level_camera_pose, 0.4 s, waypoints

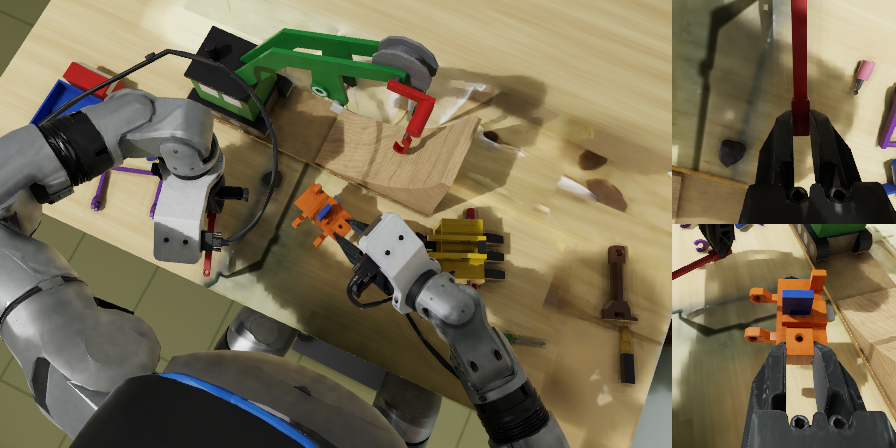R 13 629 126, -67 43 60, 67 1 74, 17. L -160 656 163, -3 98 -19, -100 -2 5, 11. Camera 712, 0 98 21, 100 0 0
R503657281433543560567501574017 L460664291497598481400498505011

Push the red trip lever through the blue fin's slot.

R495669277424545548554501584003 L459660287502598481401499483000
